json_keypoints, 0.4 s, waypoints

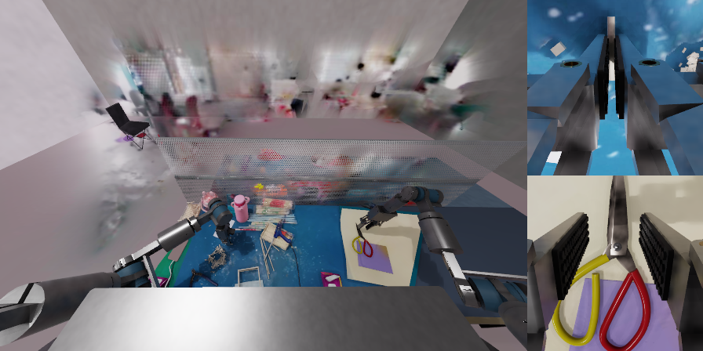R 495 -582 81, 15 -2 -99, -14 -99 0, 35. L 434 199 16, 0 0 -100, -100 3 0, 3. Base. Camera 52 4 866, 75 -1 -66, -1 -100 0
{"right": {"points": [476.8, -579.9, 199.4, 498.8, -555.2, 80.8, 491.3, -609.3, 80.8]}, "left": {"points": [434.5, 199.2, 136.2, 422.6, 199.3, 16.2, 445.8, 198.5, 16.2]}, "base": [0.0, 0.0, 0.000]}

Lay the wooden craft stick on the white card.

{"right": {"points": [476.9, -579.9, 199.4, 498.8, -554.7, 80.8, 491.1, -609.9, 80.7]}, "left": {"points": [435.4, 199.1, 165.3, 425.4, 199.4, 45.2, 445.9, 198.7, 45.3]}, "base": [-0.2, -0.1, -0.001]}
